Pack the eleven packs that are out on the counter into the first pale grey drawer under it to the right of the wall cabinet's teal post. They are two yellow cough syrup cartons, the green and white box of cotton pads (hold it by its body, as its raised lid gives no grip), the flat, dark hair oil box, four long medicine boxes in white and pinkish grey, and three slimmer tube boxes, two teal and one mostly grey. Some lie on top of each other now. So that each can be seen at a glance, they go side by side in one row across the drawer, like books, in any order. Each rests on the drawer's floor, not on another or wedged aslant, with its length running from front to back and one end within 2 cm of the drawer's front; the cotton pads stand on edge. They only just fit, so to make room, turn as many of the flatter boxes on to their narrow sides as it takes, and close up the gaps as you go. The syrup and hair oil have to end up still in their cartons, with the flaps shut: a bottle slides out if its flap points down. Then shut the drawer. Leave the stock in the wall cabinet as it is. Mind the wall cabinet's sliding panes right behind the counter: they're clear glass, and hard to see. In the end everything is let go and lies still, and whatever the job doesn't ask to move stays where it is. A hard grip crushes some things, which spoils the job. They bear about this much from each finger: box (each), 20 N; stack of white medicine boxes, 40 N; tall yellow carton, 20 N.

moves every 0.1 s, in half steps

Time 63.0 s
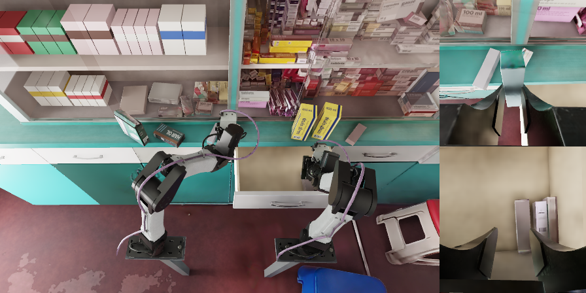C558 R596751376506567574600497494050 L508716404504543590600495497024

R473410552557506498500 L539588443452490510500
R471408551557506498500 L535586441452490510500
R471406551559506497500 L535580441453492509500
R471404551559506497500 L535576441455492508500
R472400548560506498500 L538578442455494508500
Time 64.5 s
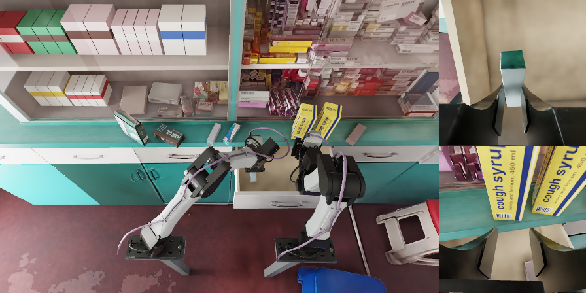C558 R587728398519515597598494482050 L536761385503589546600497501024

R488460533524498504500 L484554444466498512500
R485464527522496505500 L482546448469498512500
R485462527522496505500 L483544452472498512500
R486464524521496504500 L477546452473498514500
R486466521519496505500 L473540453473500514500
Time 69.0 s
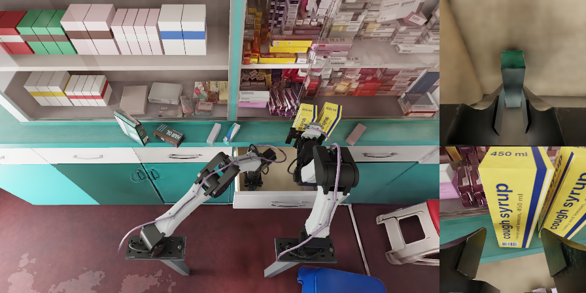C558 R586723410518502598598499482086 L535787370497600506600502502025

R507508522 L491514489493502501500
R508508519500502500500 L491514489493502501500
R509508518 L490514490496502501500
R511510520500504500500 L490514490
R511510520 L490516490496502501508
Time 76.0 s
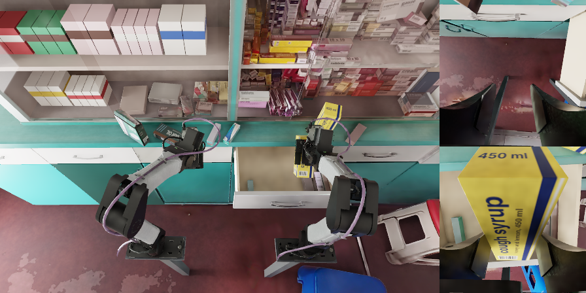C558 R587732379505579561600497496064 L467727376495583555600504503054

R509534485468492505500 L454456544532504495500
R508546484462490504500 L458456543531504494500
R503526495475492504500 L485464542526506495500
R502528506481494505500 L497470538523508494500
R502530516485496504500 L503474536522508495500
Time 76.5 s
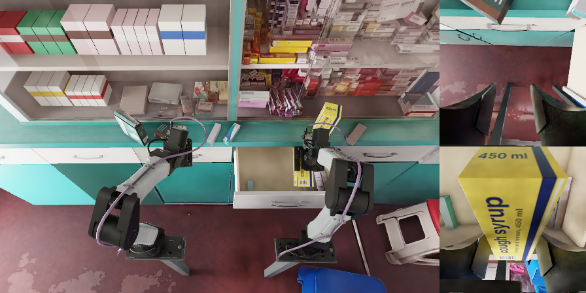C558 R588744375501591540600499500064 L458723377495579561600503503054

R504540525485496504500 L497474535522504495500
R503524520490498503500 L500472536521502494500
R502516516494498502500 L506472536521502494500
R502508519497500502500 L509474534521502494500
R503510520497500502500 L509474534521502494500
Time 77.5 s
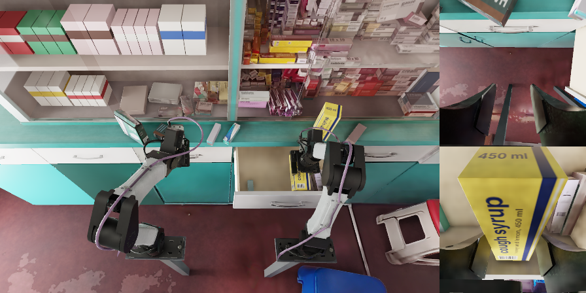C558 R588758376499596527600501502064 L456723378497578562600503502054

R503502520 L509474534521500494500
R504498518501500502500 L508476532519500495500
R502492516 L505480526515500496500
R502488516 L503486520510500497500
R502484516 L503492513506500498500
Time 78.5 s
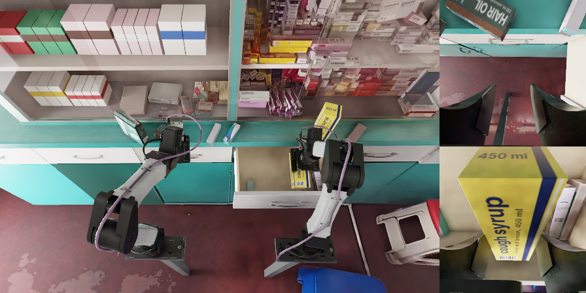C558 R589759379499596529600500502064 L457719382498573569600500502054

R498498494
R498498494
R498498494
R499498496
R499498496
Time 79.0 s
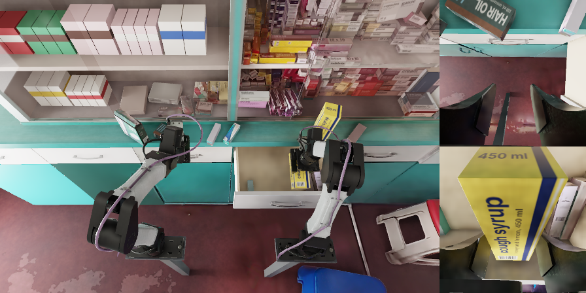C558 R588759379498596527600501502064 L457719382498573569600500502054

hold
hold
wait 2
R501520492497500500506
R499542483
R500564474494500499500
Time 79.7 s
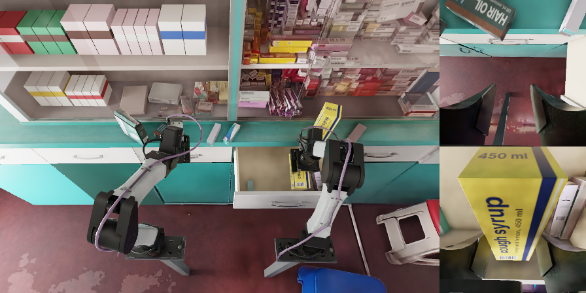C558 R588759378498596527600501502064 L457719382498573569600500502054

R500586464493500501500
R501590459493500501500
R502582460
R506564472
R509552483
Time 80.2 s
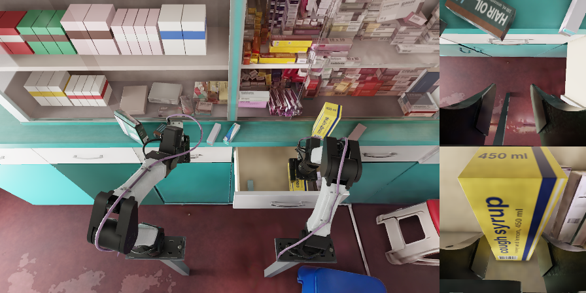C558 R589771373498597523600502501064 L457719382498573569600500502054

R521540488502498499500
R529534485
R524530481
R522528485
R520526484
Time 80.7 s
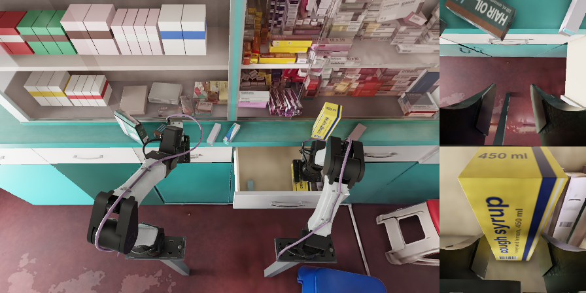C558 R594774373498597525600502501064 L457719382498573569600500502054

R520528484
R518526484
R513530484495498497500
R506534482495498497500
R506540482493498498500
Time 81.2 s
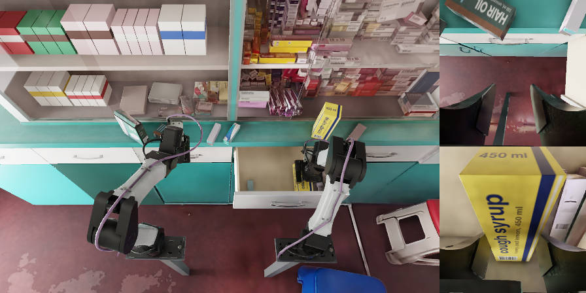C558 R596774373497597526600503502063 L457719382498573569600501502054

R506542482493498498500
R507540479493498498500
R506536475492500496500
R506532472492500496500
R505532471492500496500
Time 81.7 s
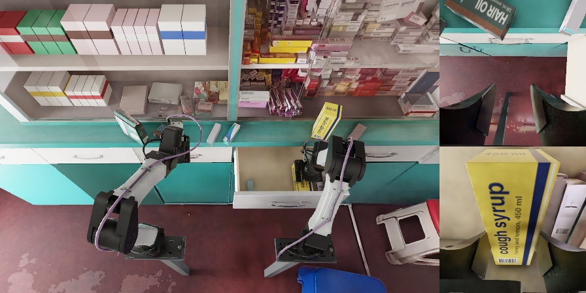C558 R596776374496596526600503502064 L457720382498573568600501502054

R505532471492500496500
R505532471492500496500
R505528471492500496500
R504520469490500497500
R503514472492500496500
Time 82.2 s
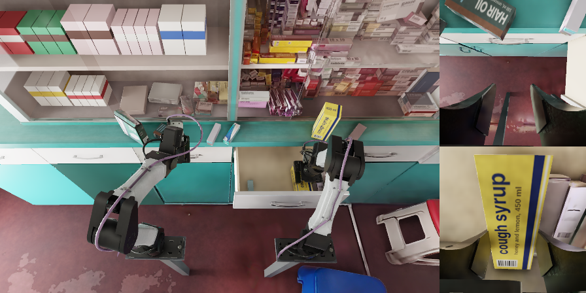C558 R596778374496596527600503503064 L457720382498573568600501502054

R503514472492500496500
R501512456486502498500
R499512444480502498500
R498512440479502499500
R498512440479502499500
R498512436476502499500
R498512436476502499500
R499512434476502499500
R498512436476502499500
R498512436476502499500
R498512443479502499500
R500512449482502499500
R501512456485502497500
R502512460488502497500
R502512468489502496500
R503514472490500497500
R504514469490500497500
R504514469490502497500
R504514469490500497500
R504514469490500497500
R504514469490500497500
R504514469490502497500
R504514469490502497500
R504514469490500497500
R504514469490500497514
R504514469490500497512
R502512470490502497508
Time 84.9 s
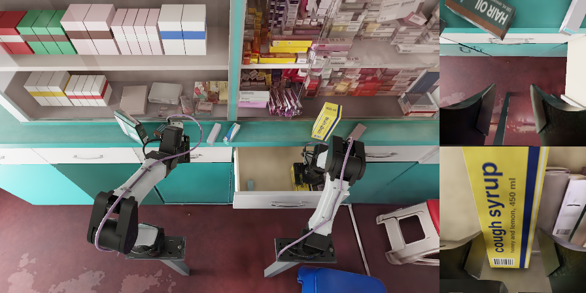C558 R597779372497597525600502503076 L457720382498573568600501502054

R493506485493500501500
R492502493
R492500496
R492472499
R496444501
R491418502500502500500
R487392516506502501500
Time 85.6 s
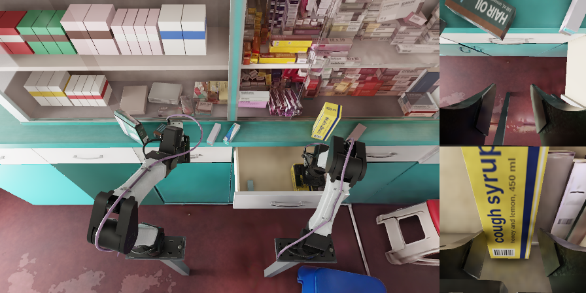C558 R598776368498598520600501502076 L457720382498573568600501502054

R463380537516506500500
R436382545518510501500
R416400546520514502500
R411416542520516502500
R419428539520522502500
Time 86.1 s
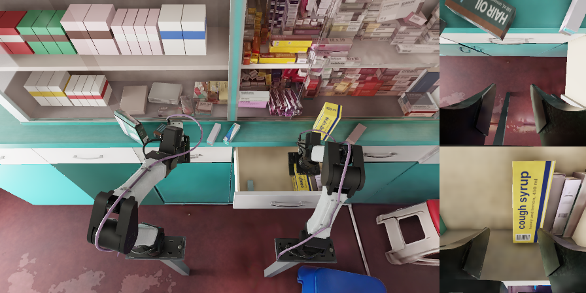C558 R586760376501595530600498501076 L457720382498573568600501502054

R440442530515520503500
R439442533518522504500
R437438540522522503500
R423428551527522502500
R436432548525518503500
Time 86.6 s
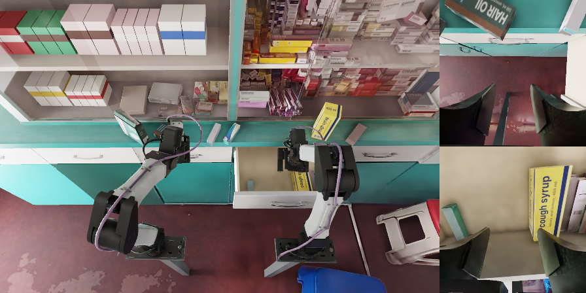C558 R574755378506594534600496493076 L457720382498573568600501502054

R437428555528520503500
R436422564530522502500
R421414570532520502500
R430418563529516505500
R435420559529520505500
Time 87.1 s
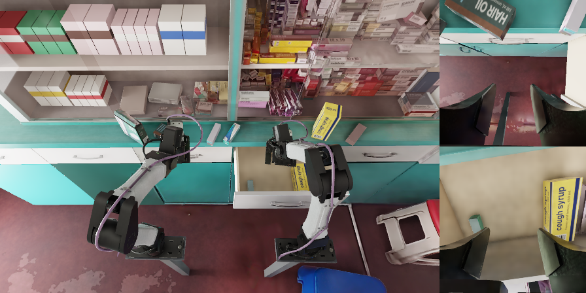C558 R562750385510590542599495486076 L457720382498573568600501502054

R435420556529522505500
R422416562531522504500
R430424553528516506500
R433430551527518505500
R436438545524520504500
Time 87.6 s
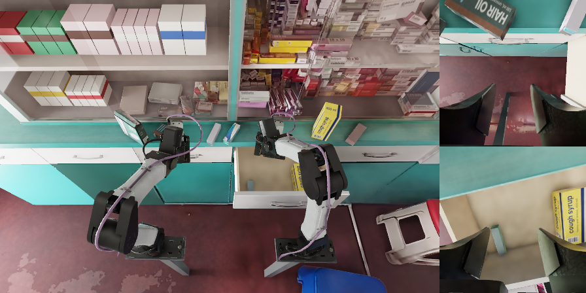C558 R550741392515584552598496479076 L457720382498573568600501502054

R423434551525522503500
R432446543521518504500
R435452541520518502500
R439452538520520502500
R426446545522520503500
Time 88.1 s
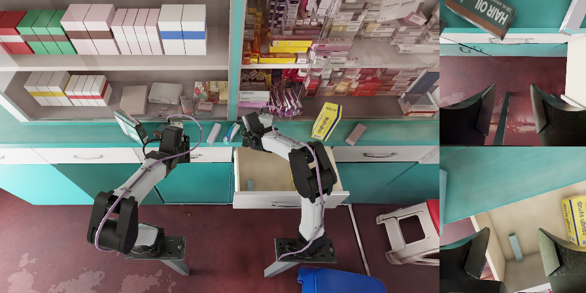C558 R538735400521578560596497471076 L457720382498573568600501502054

R434448536521518504500
R434448536521518504500
R436450538521520501500
R425448544524520501500
R436454532520516502500
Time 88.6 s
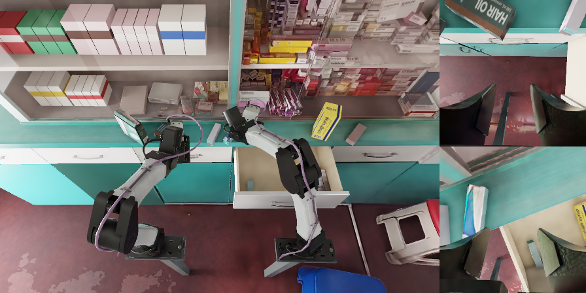C558 R524729407526570566593499464076 L457720382498573568600501502054

R439462533520518502500
R446468535518518501500
R444472539520518502500
R448478528517516502500
R464478516512512503500
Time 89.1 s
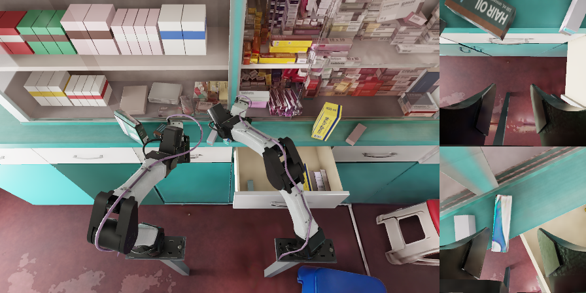C558 R514727414532564570591501458076 L457720382498573568600501502054

R477486513510510503500
R486494511508508501500
R486500514507508502500
R484502512507506502500
R483498514507506502500
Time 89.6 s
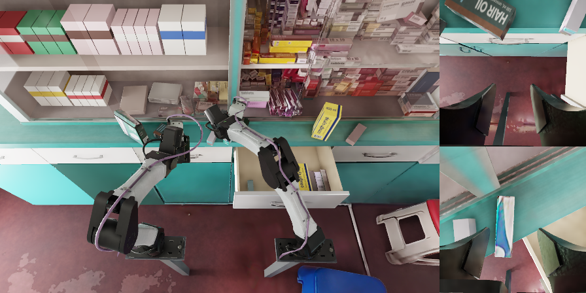C558 R513731415536563569589499455076 L457720382498573568600501502054

R481494512508506504500
R481492515508504504500
R481492512507504505500
R482488509507504505500
R483484508507504505500
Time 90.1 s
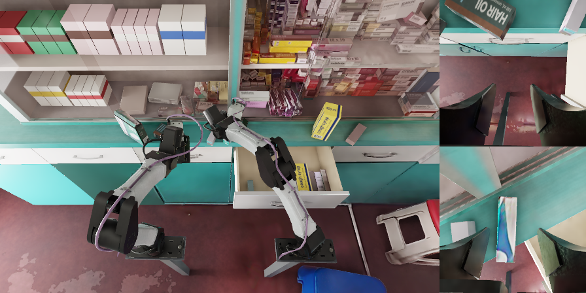C558 R512733417537563568589498454076 L457720382498573568600501502054

R487482506507504505500
R487480506508504504500
R485480504508502504500
R485480507507502505500
R485484504507502505500
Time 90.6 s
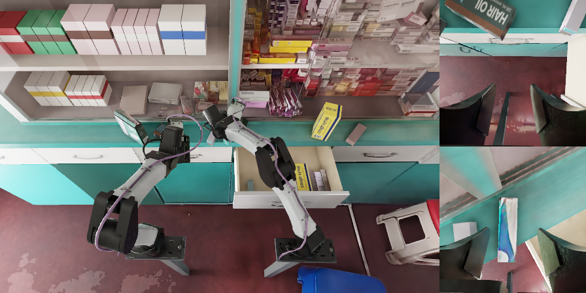C558 R512732417537562569588499453076 L457720382498573568600501502054

R488488504505502503500
R494496499
hold
hold
hold
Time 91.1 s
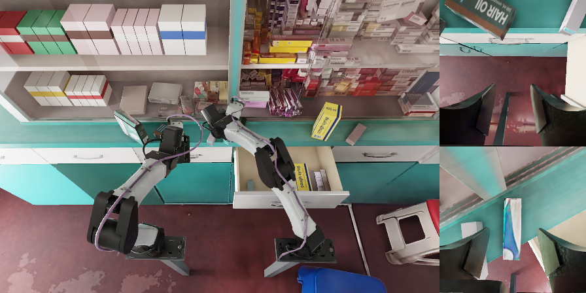C558 R510731417537561570588501453076 L457720382498573568600501502054

hold
R500510503497500500494
R498518504497500500494
R498526504496502498493
R502530503
R502520503
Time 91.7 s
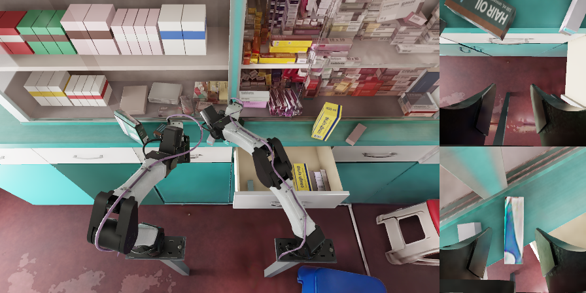C558 R510735418538562569588499452068 L457720382498573568600501502054

R504516502
R504512505499502498500
R505516506
R505520506
R508520504496502498500
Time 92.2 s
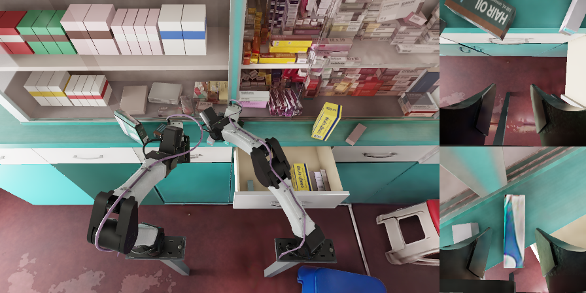C558 R510738418539562568588498452068 L457720382498573568600501502054

R507512505
R507504505
R510500503
R510498503
R508498504
R507498502
R506498501
R504498502
R504498502
R504500502
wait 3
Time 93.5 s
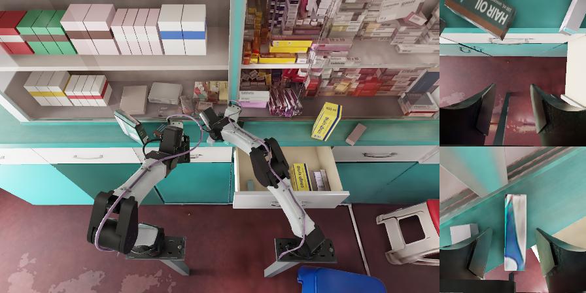C558 R509739419539563568587498452068 L457720382498573568600501502054

hold
hold
hold
hold
hold
R499500498500498500494 L498500501500500500511
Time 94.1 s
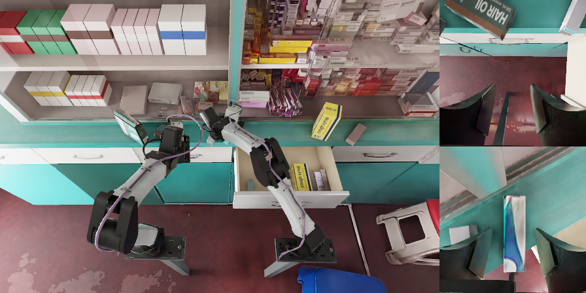C558 R510739419539563567587498451067 L457720382498573568600501502056

R499500498500498500494 L500500500500500500511
R500500497500498500489 L501500502500500500507
R500500497500498500489
R499498498500498500489
R494490502501498502489
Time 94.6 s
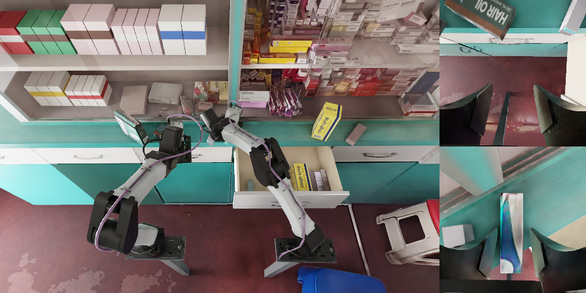C558 R511740418540563566587496451051 L457720382498573568600501502065

R494488505502498503489
R494488505502498503489
R495488504504500502489
R495488504504500502489
R495488504504500502489
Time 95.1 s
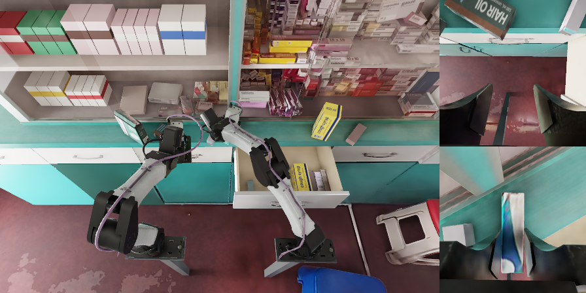C558 R510740418540563566587496452030 L457720382498573568600501502065

R495488504504500502489
R495490504503500500489
R497490502503500500494
R497490502503500500494
R498470497503500500494
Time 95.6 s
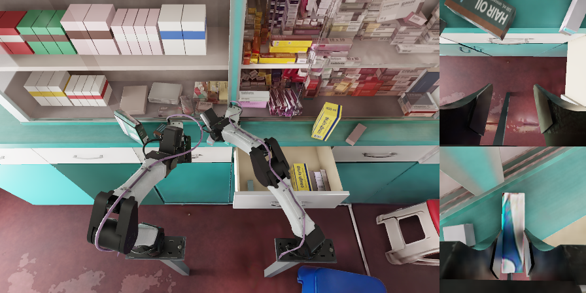C558 R510740418540563567587496452029 L457720382498573568600501502065

R497452490503500500504
R504436479501500502500
R511428469498498501500
R532444447492494499500 L518496519504506499500
R548468429483490498500 L535494538506512498500
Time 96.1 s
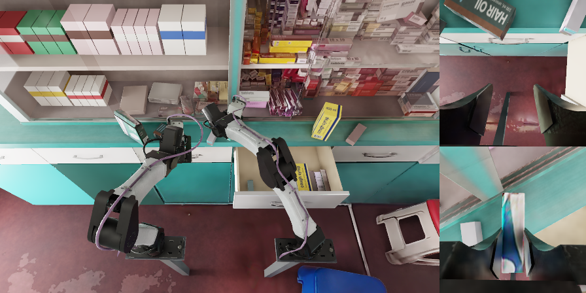C558 R512728417537562569588501452029 L457720382498573568600501502065

R546492433480488498500 L538494544509512498500
R545504444481486502500 L552488556513518497500
R551512452481486505500 L558482564516520498500
R563518448479484506500 L564480574518522496500
R566518451481484508500 L566480578519524495500
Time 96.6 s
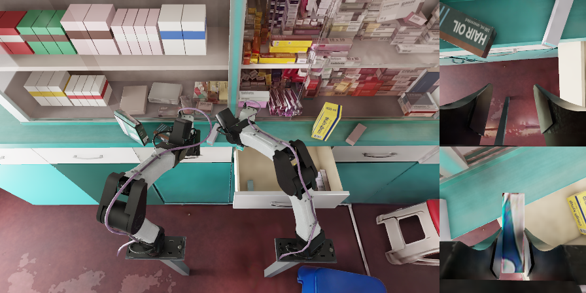C558 R525727401532571562591494460029 L466721392506572569600500492065

R561518452482480509500 L568482576519526495500
R555522454482480509500 L570482575520526497500
R555534457482478509500 L574482577520526497500
R554542462480478511500 L574484577520526497500
R556548464480478511500 L571486577519526495500
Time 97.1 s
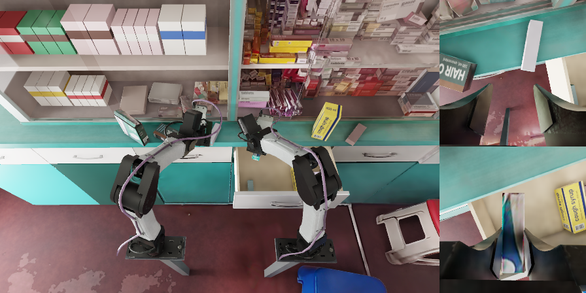C558 R540731391524579556595493469029 L479721405516567572598499479065

R555552469480478511500 L563494570518524496500
R553554471480476511500 L557502562518522496500
R553556473480474511500 L555508556516520498500
R551556475480474511500 L544512546513516497500
R551558475481474512500 L537512540512514499500
